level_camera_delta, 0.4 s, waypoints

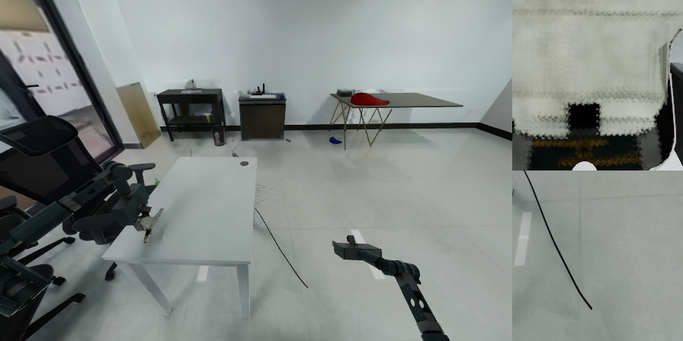R 407 770 483, -2 69 72, 100 4 -2, 80. L -495 604 489, 0 100 0, 9 0 -100, 59. Base. Camera 671, -1 57 82, 100 1 0

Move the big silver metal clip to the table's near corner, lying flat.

R500500500 L651498485499506501459
